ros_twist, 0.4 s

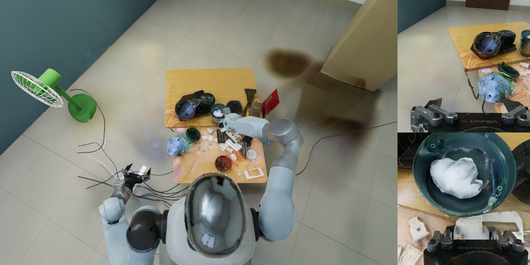R 626 -146 39, 37 6 -93, 28 -96 5, 49. L 301 335 244, 78 -20 -59, -25 -97 0, 104. Camera 4 32 1358, 40 -1 -92, -2 -100 0

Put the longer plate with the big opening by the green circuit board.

right_twist: {linear: {x: -0.002, y: -0.001, z: 0.010}, angular: {x: 0.00, y: 0.00, z: 0.00}}
right_gripper: {position: 0.035}
left_twist: {linear: {x: 0.000, y: 0.000, z: 0.000}, angular: {x: 0.00, y: 0.00, z: 0.00}}
left_gripper: {position: 0.104}
